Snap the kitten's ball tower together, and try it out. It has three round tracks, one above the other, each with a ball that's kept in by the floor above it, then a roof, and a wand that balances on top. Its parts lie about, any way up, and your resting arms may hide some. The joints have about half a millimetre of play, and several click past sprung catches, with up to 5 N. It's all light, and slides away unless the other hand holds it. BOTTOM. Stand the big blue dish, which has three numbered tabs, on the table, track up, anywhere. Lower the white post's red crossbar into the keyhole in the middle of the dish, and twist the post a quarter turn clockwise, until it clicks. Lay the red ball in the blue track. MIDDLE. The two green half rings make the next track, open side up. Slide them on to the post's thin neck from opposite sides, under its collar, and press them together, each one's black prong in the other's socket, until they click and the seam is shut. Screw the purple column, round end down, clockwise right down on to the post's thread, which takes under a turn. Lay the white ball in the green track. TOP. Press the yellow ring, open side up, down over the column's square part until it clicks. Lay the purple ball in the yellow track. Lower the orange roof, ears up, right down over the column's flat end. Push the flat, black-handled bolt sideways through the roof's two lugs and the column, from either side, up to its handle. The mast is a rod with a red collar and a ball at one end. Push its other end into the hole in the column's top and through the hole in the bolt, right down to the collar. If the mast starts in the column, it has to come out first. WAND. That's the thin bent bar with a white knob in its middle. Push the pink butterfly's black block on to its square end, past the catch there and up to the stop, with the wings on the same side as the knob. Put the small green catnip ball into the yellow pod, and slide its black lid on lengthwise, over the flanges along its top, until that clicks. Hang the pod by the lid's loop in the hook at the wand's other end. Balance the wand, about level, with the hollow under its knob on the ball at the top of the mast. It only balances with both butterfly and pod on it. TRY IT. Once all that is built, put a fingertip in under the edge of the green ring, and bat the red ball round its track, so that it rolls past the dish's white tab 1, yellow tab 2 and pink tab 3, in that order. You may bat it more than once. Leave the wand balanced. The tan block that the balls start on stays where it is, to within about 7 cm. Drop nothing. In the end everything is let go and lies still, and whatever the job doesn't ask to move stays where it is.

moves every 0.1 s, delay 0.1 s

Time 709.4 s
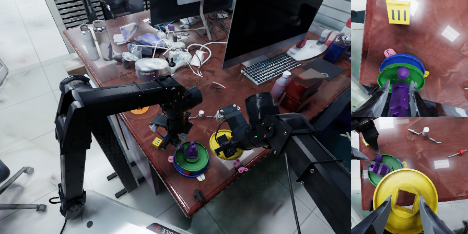C550 R540624334476587544589501546048 L503644344513599492554499584037

L502513502
L501511501
L501511501
L501512500
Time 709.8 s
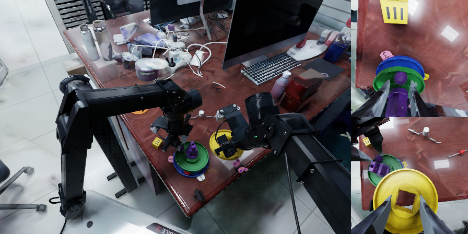C550 R540624334476587544589501546048 L504647345513599493554499584037

L501512500
L501511500
L501508500
L500506500
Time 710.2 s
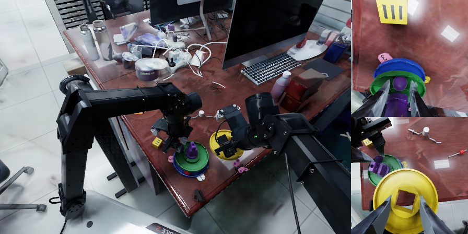C550 R540624334476587544589501546048 L504650345513599493554499584037

L500505500
L500504500
L500504500
L500504500
L500504500
L500504500
L500504500
L500504500
L500504500
L500503500
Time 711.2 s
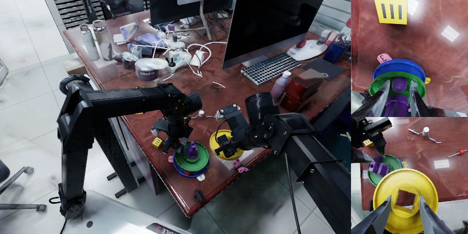C550 R540624334476587544589501546048 L504650345513599492554499584037

hold
hold
L500500500500500500462
L500500500500500500462
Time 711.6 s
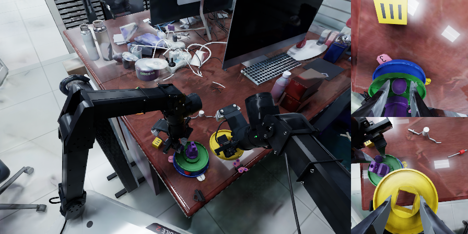C550 R540624334476587544589501546048 L504651345513599492554500584025

L500500500500500500475
L500500500500500500476
L500500500500500500476
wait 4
L494488507
L488475514
L479474525502501500490
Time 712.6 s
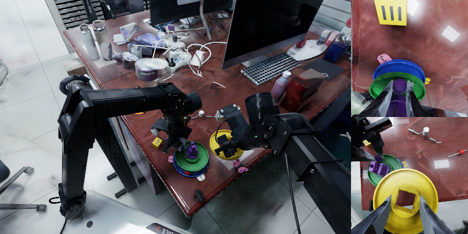C550 R540624334476587544589501546048 L502647347513599492553500585025

L473479530504502501490
L467486537507503502490
L465489542510504503490
L462492547511504504490
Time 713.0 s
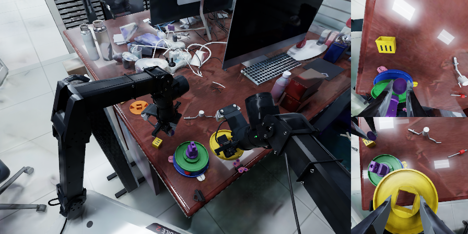C550 R540624334476587544589501546048 L491642361511599499554495584025

L460494551512505505490
L457496556513505507490
L457499558514505509490
L456503559513505511490
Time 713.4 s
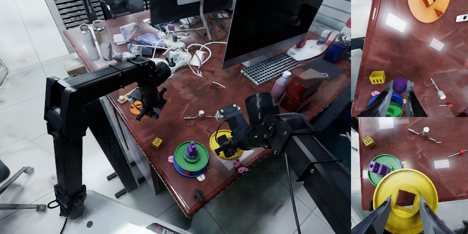C550 R540624334476587544589501546048 L475642381503599513557487581025

L456504559512505512490
L457504558511505513490
L458504555510504514490
L461505551508504515490
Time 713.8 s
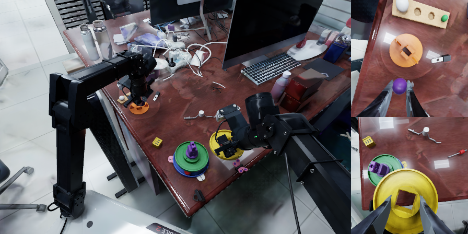C550 R540624334476587544589501546048 L458645403488596526562487577025

L463505548507503515490
L466507544505503515490
L469507540505502514490
L472512534503501513490
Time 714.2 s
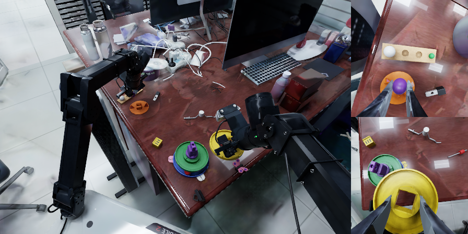C550 R540624334476587544589501546048 L445649419473591532566494575025

L476515531503501513490
L486509519502501508490
L494501508502501504490
L499493504
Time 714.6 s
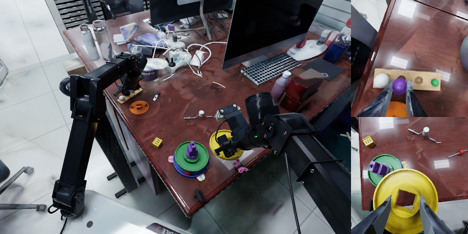C550 R540624334476587544589501546048 L439655426464588532567500575025

L499493504
L499493503
L500493502
L500493502
L500493503
L499493503
L499493502
L500493502
L500494502
L499493502
L500493502
L500493502
L499493502
L499493502
L500493502
L500493502
L500493502
L499493502
L500493502
L500493502
L500493502
L499493502
L506493509
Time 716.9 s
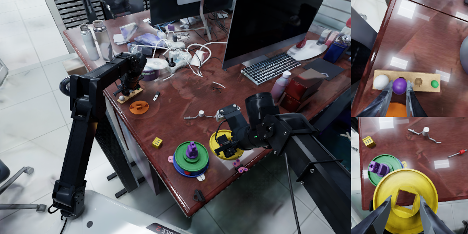C550 R540624334476587544589501546048 L439655426464587532567500574025

L511494514501500500490
L513498513
L510504507497499500490
L507502505
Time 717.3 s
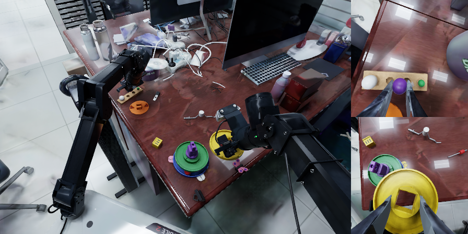C550 R540624334476587544589501546048 L443653433464587534567498574025

L505501503
L504502500
L502504498
L501506499
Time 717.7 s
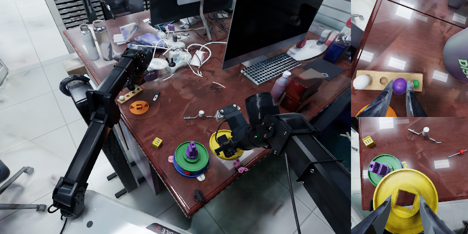C550 R540624334476587544589501546048 L444654434464587533567499574025

L501507500
L501507500
L501504500
L501502500
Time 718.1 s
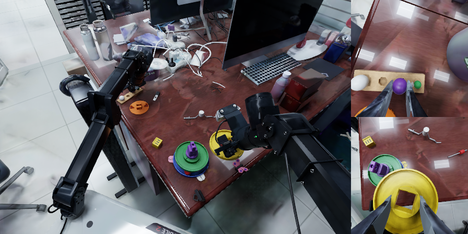C550 R540624334476587544589501546048 L444656433464587532567501574025

hold
L501497501
L500496501
L501496500
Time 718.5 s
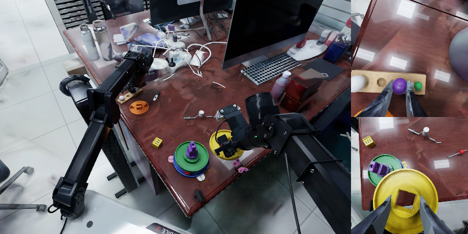C550 R540624334476587544589501546048 L444658433464587532567501574025

L501496500
L500496500
L500496500
L501496500
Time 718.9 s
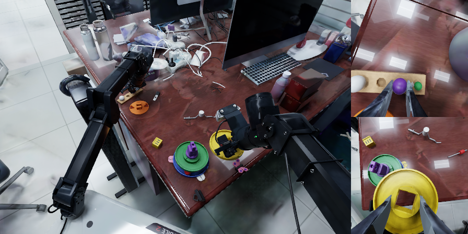C550 R540624334476587544589501546048 L444658433464587532567501574025

L501496500
L500496500
L500496500
L501496500
L501496500
L501496500
L501496500
L500496500
L500497500
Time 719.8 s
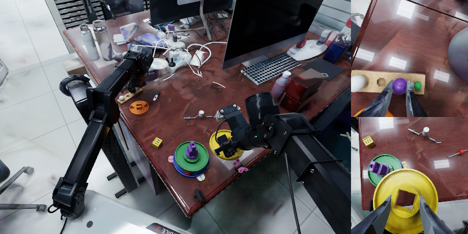C550 R540624334476587544589501546048 L444657433464587532567500574025

L501498500
L501498500
L500497500
L500497500
L501498500
L501498500
L501497500500500499514
L500498500500500499506
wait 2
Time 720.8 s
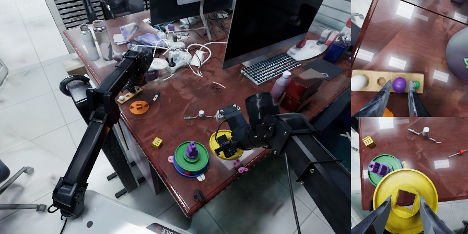C550 R540624334476587544589501546048 L445657433464587532567500574031

hold
L502499500
L502499500
R511496494504507501490 L502494500503500499500
R522492489507514502490 L503490499506500499500
R534485484510519503490 L505478500513500497500
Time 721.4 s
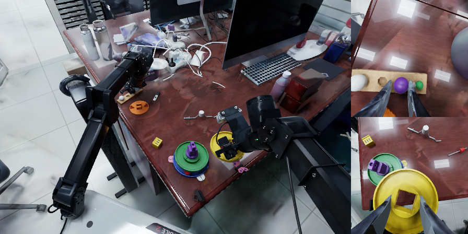C550 R543624330478585547592501540048 L444657432464588532567500574031

R541482483512520503490 L508470502518499497500
R546481479512520502490 L506476505515499498500
R549480477513520501490 L503487506508499499500
R547481478513519501490 L498482493501500500507
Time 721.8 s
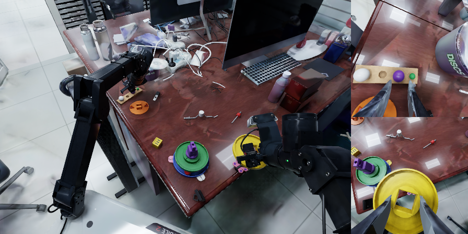C550 R560617321491577564599500514048 L447650432467583545567487573031

R544482479512518501490 L496470481498500501507
R536484483512517501490 L489472469495500502505
R531486486512517501490 L482484462492499503500
R517491494508510500490 L477508467491500503500
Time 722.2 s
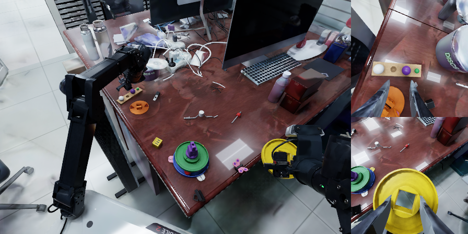C550 R575612313507567574600500491048 L444642422465585540567493574037

R507494500504504500490 L475522477492500502500
R502497502 L484516492496500501500
R502498502 L495503500
R501498502 L502497502
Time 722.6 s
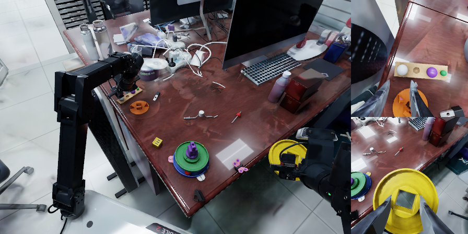C550 R577611312509565575599501488048 L436648416462587532566501575037

R501498502 L503497501
R501497502 L501497501
R501497502 L501497501
R501497502 L501497501
R501497502 L501497501
R501497502 L501497501
R501498502 L501497501
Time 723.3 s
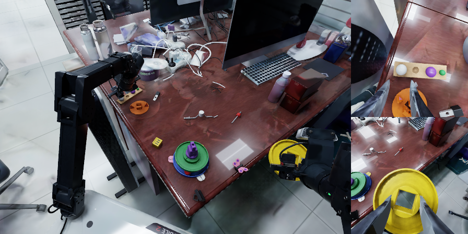C550 R577611312509565576599501487048 L437648416463587533566500575037

R501498501 L501497501
L501497501
L501497501
L500497501
L500498500
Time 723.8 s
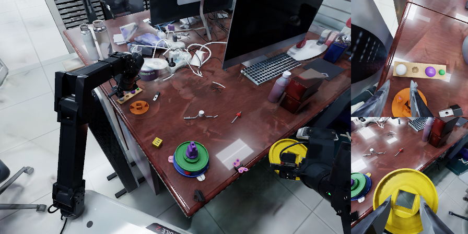C550 R577611313509564576599501487048 L437648416463587533567500574037

hold
hold
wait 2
L496508503
L493515505
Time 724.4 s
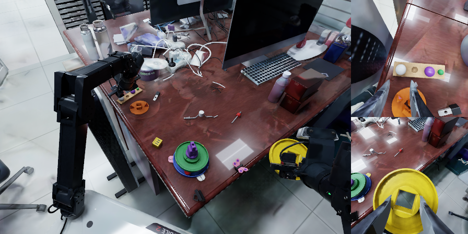C550 R577611313509564576599501487048 L437648416463587534567500574037

L493517506
L493516505
L495515504
L496513503
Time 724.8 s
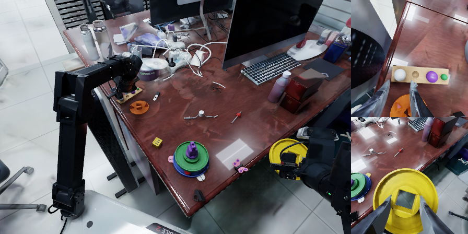C550 R577611313509564576599501487048 L435652418463586535567499574037

L496512503
L496512503
L496513502
L497512502
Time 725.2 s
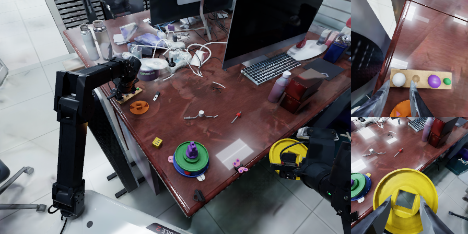C550 R577611313509564576599501487048 L433655419463586535567499574037

L498509501
L499507501
L499506500
L499505500
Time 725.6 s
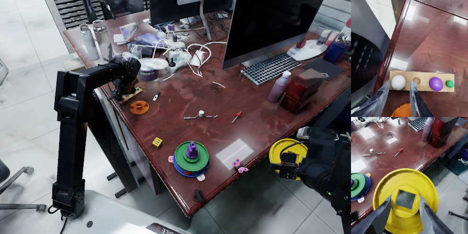C550 R577611313509564576599501487048 L433656420463586535567499574037

L499505500
L499505499
L499505499
L499505500
L499505500
L499505500
L499505500
L499505500
L499505500
L500503500
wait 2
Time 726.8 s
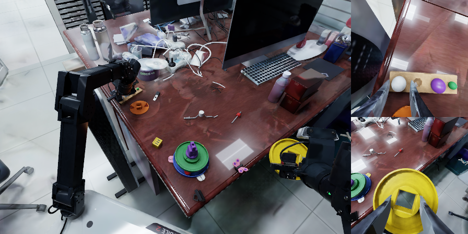C550 R577611313509564576599501487048 L433657420463587534567500574037

L500500500500500500462
L500500500500500500462
L500500500500500500475
L500501500500500500476
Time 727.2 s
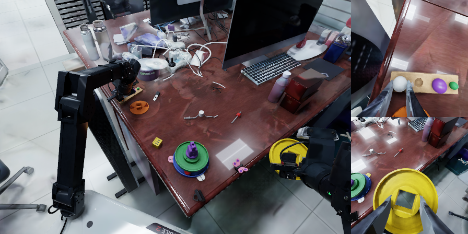C550 R577611313509564576599501487048 L433657420463587534567500574025

L500500500500500500476
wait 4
L505486502500502499490
L510471504500504499490
L517462498501509499490
L520463490500514499490
L527462482500518499490
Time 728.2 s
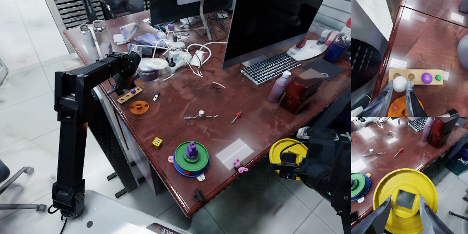C550 R577611313509564576599501487048 L438646420468587538574498567025

L528461479501519499490
L531464472501522499490
L533466467501524499490
L537467463501527499490
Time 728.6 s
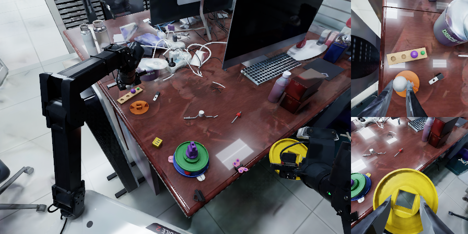C550 R577611313509564576599501487048 L449632410481587546589496546025

L540469460501529499490
L542474454500532500490
L543477450499533501490
L544484446497535503490
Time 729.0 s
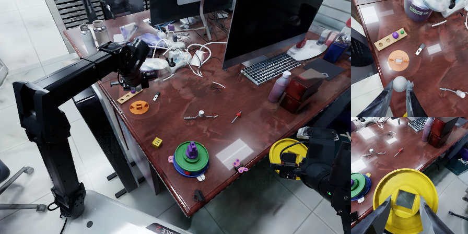C550 R577611313509564576599501487048 L465621394501587550600494508025

L544489443496537505490
L543497441493538507490
L541501441492538509490
L537507442491537510490
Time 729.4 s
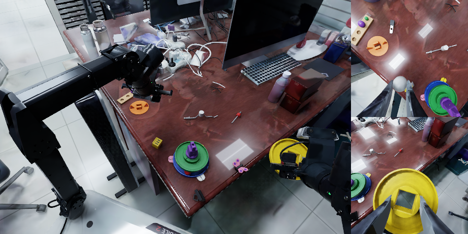C550 R577611313509564576599501487048 L481619372516591539592501461025

L535511444490536511490
L531519448489534512490
L528522451489532512490
L523525456489529511490
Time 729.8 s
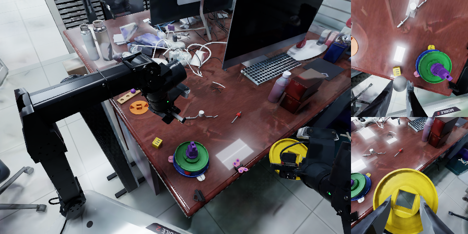C550 R577611313509564576599501487048 L494625352515597520566505425025

L521527460490527510490
L516530466491522509490
L514531469492520508490
L509534475494513505490
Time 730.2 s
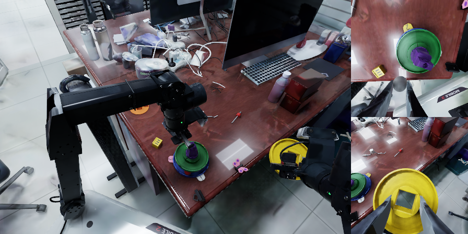C550 R577611313509564576599501487048 L501636339507600505541502409025

L507537479496508503490
L505522489498503500490
L504508495
L502500499
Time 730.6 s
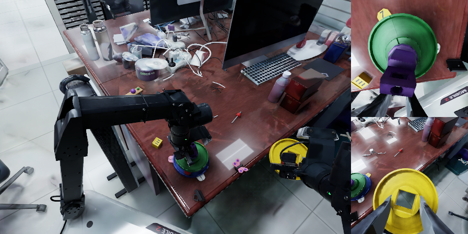C550 R577611313509564576599501487048 L503645335504600502534500406025

hold
hold
L500499498
L500499498
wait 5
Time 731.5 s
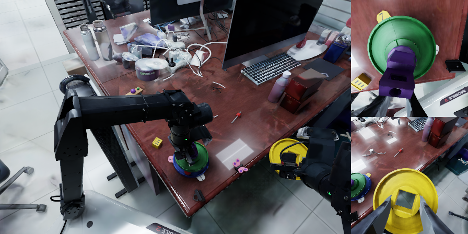C550 R577611313509564576599501487048 L503645334505600501534499406025

hold
L499504500
L499509500
L500512500
L502512501
